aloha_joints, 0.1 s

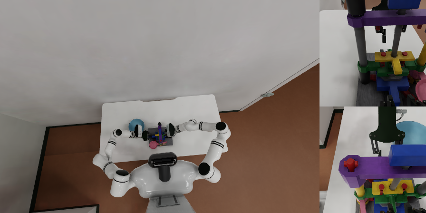R joints 65 69 12 93 116 -27 129, 295 -48 152, 0 52 -85, 100 1 1, 23. L joints -24 -93 114 69 -98 -68 88, 293 92 113, -2 -71 -71, -100 2 0, 29. Camera 74 11 1396, 36 -2 -93, -10 -100 -1
[-0.426, -1.615, 1.988, 1.198, -1.703, -1.178, 1.530, 0.50, 1.137, 1.201, 0.211, 1.629, 2.030, -0.466, 2.257, 0.40]

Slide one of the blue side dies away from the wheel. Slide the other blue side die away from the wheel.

[-0.425, -1.622, 1.991, 1.187, -1.699, -1.175, 1.536, 0.53, 0.782, 1.255, 0.434, 1.485, 2.182, -0.585, 1.801, 0.40]
